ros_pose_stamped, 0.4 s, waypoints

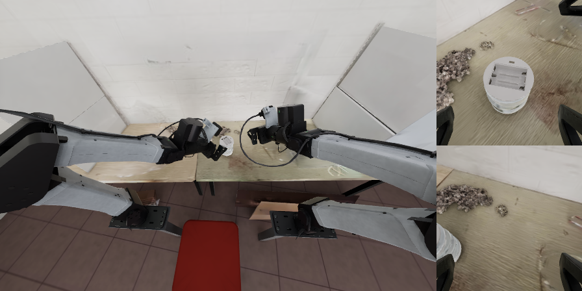R 337 -167 156, 75 33 -57, 41 -91 1, 98. L 286 19 124, 59 -59 -55, -70 -71 0, 98. Camera -87 -13 569, 63 4 -78, 4 -100 -2
right_pose: {position: {x: 0.3371, y: -0.1674, z: 0.1559}, orientation: {x: -0.867, y: -0.188, z: -0.452, w: 0.090}}
right_gripper: {position: 0.0976}
left_pose: {position: {x: 0.2855, y: 0.0189, z: 0.1238}, orientation: {x: 0.816, y: -0.332, z: 0.437, w: 0.181}}
left_gripper: {position: 0.0982}

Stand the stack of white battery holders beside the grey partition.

right_pose: {position: {x: 0.3380, y: -0.1667, z: 0.1506}, orientation: {x: -0.875, y: -0.187, z: -0.437, w: 0.093}}
right_gripper: {position: 0.0982}
left_pose: {position: {x: 0.2863, y: 0.0157, z: 0.1251}, orientation: {x: 0.810, y: -0.335, z: 0.444, w: 0.184}}
